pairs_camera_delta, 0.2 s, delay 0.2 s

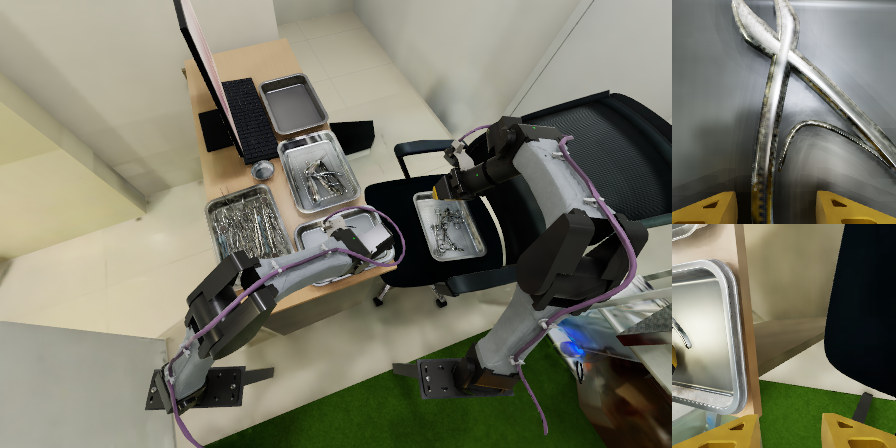R 269 -74 694, -51 28 81, 84 -1 54, 21. L 2 75 759, -20 -3 98, 93 -33 18, 29. Camera 736, 0 -45 -89

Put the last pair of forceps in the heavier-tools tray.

R: position x=-14 y=-1 z=-19 rotation rx=+1.9 ry=-2.8 rz=+0.4 grip=+1 | L: position x=-3 y=+3 z=+3 rotation rx=-0.7 ry=+0.0 rz=-0.5 grip=+1
